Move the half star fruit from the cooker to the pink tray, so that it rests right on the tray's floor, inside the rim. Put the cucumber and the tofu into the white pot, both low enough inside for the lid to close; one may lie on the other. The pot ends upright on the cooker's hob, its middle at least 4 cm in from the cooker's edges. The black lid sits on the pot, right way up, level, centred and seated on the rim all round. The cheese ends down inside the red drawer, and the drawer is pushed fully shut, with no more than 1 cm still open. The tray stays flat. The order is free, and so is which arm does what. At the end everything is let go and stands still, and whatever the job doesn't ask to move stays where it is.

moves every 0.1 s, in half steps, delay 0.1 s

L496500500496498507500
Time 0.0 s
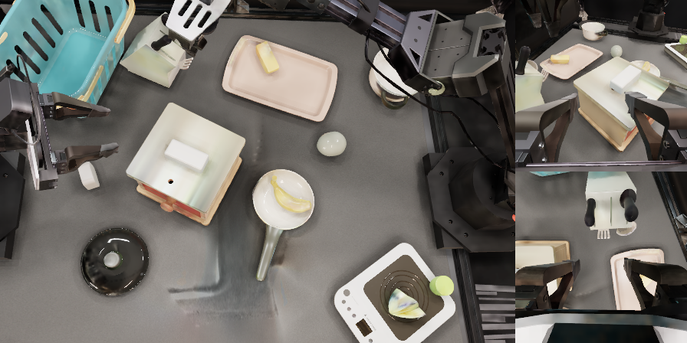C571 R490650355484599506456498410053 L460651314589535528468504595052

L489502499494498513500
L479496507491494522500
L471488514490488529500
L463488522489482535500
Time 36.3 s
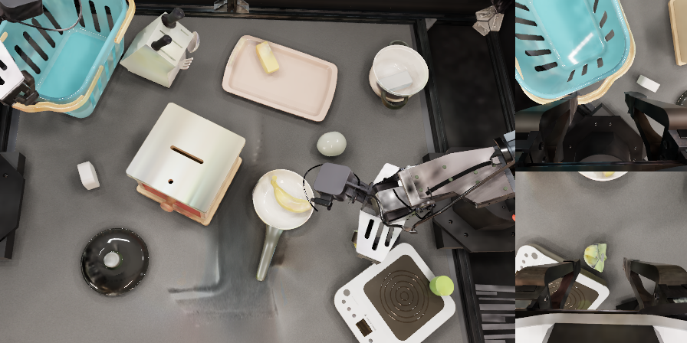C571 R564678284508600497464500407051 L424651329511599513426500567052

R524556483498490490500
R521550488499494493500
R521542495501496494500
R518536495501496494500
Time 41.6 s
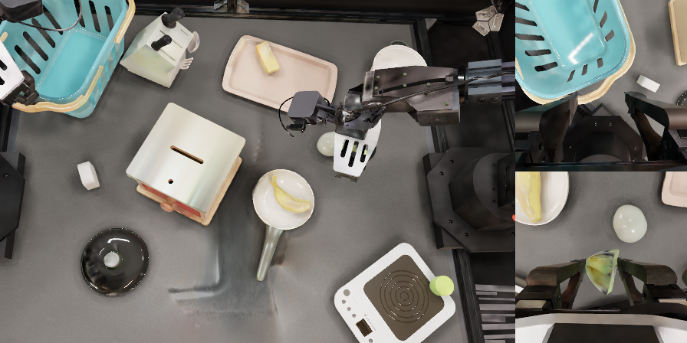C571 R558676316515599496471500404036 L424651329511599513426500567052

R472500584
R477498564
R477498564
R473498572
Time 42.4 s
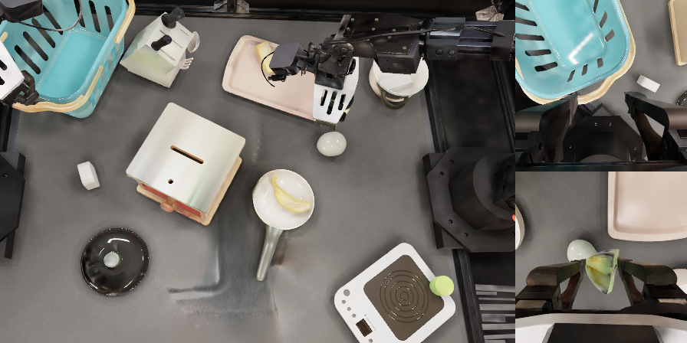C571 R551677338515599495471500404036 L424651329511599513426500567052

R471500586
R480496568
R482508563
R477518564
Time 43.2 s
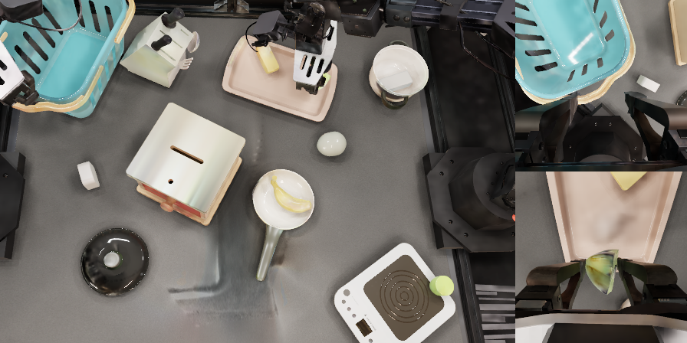C571 R545684357516599495470500404036 L424651329511599513426500567052

R490518524
R494516521
R494512517
R495508515
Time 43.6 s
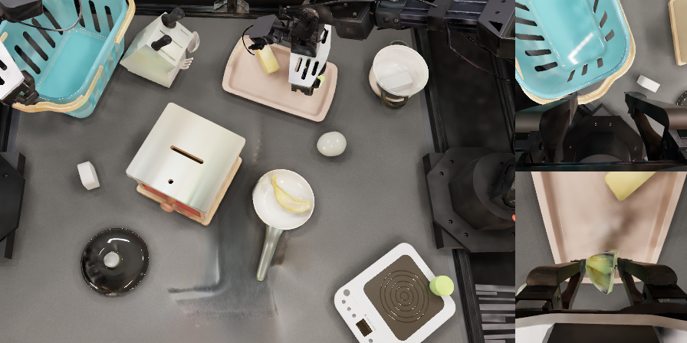C571 R544689359516599495471500404036 L424651329511599513426500567052

R496502512
R496502512
R498504513
R499508511
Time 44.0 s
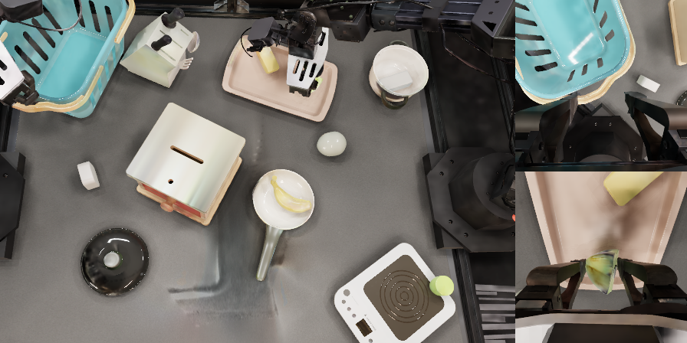C571 R543692359515599495471500404036 L424651329511599513426500567052

R500508509
R503502508
R505498507
R505496507
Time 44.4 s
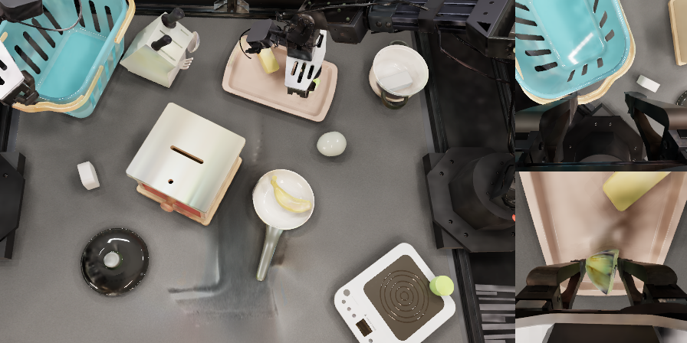C571 R543693359515599496471500404036 L424651329511599513426500567052

R505496507
R505498507
R505496507
R505496507
R505496507
R505496507501502503516
R504496506501502503516
R502494505501502503510
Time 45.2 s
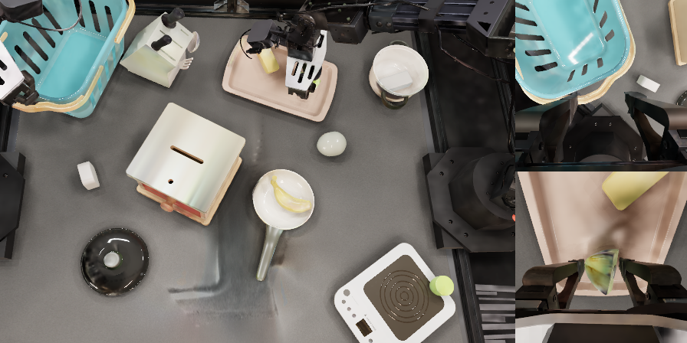C571 R543694360514599496471500404046 L424651329511599513426500567052

R499494502
R496492500
R496492498
R496492498
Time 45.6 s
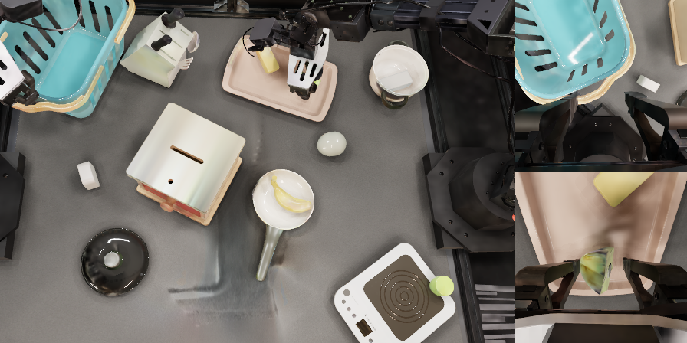C571 R544694361514599496470500405051 L424651329511599513426500567052

R496496498
R499476497
R496452498
R498412495
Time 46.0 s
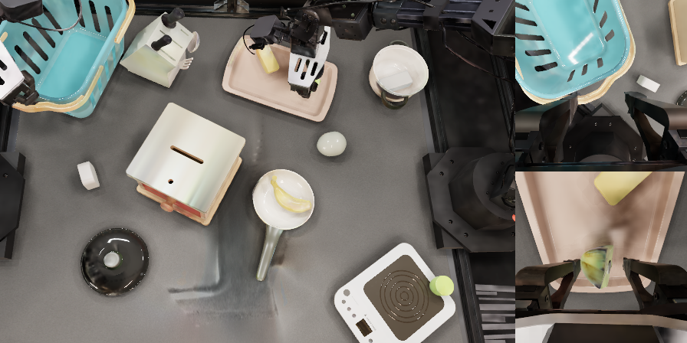C571 R544691360514599496470500405051 L424651329511599513426500567052

R496384494
R506378470502500505500
R518386446501502507500
R530426430501502507500
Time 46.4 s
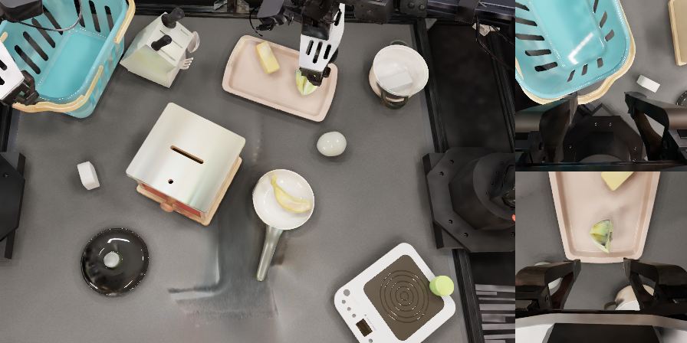C571 R546673357513599496470500405051 L424651329511599513426500567052

R538464423502504505500
R538486423500504504500
R526496448
R526502448501504503500
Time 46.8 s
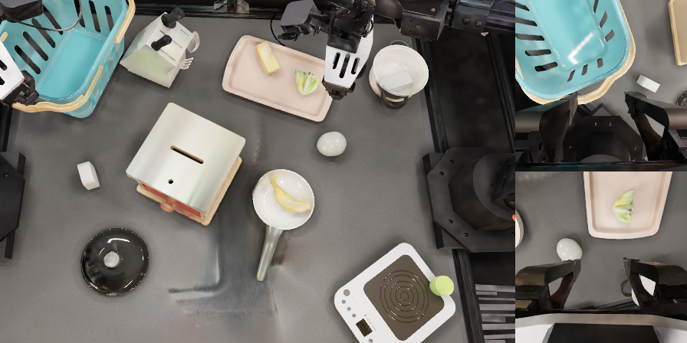C571 R552665345508600497469500405051 L424651329511599513426500567052

R530506439
R535504428500504504500
R525506445
R527508446501504503500
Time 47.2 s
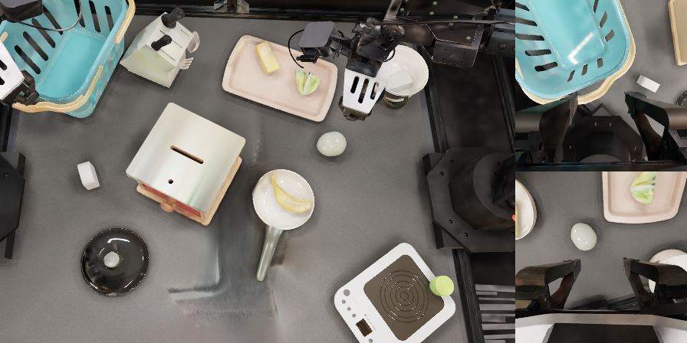C571 R558664335505600498467500406051 L424651329511599513426500567052

R532508440501506503500
R535508428501504503500
R527510446
R528510447500504500500
